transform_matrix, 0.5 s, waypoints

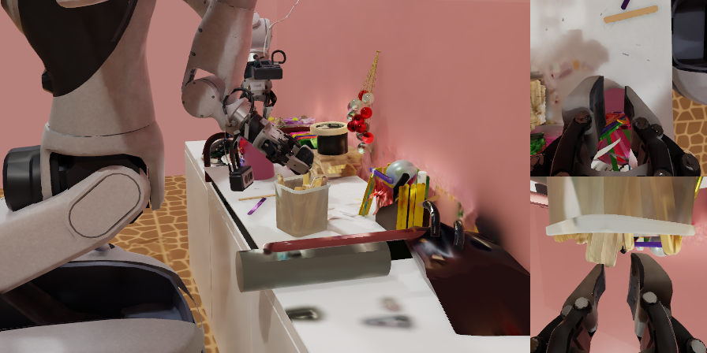R 391 -176 132, 72 -42 -56, 50 86 -1, 20. L 371 153 156, -2 -53 -85, -100 5 -1, 16. Camera 49 -1295 466, 22 93 -29, 97 -23 0
right matrix: -0.483 0.504 0.716 0.391 0.274 0.864 -0.423 -0.176 -0.831 -0.008 -0.556 0.132; gripper: 0.020
left matrix: -0.044 -0.999 -0.021 0.371 -0.849 0.049 -0.527 0.153 0.527 -0.006 -0.850 0.156; gripper: 0.016

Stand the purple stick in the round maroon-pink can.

right matrix: -0.654 0.503 0.564 0.380 0.382 0.864 -0.328 -0.189 -0.653 0.001 -0.758 0.179; gripper: 0.021
left matrix: -0.254 -0.960 -0.116 0.359 -0.875 0.279 -0.396 0.079 0.413 0.001 -0.911 0.114; gripper: 0.015
